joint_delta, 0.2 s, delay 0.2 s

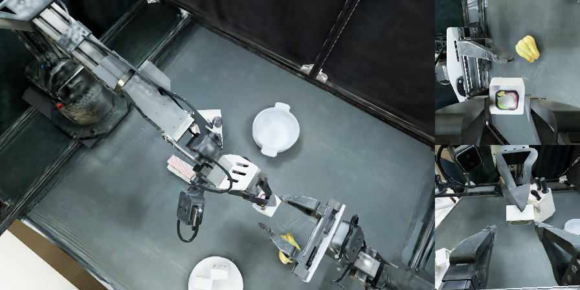R joints -1 -5 69 0 -60 1, -1 -83 160, -2 100 -8, 100 1 -3, 55. L joints 0 5 21 5 11 85, 7 -57 178, -1 -78 -62, 1 62 -78, 37. Camera -111 -33 706, 29 19 -94, 56 -83 0

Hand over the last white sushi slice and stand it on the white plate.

R497494476513529485501 L496501500498495494488
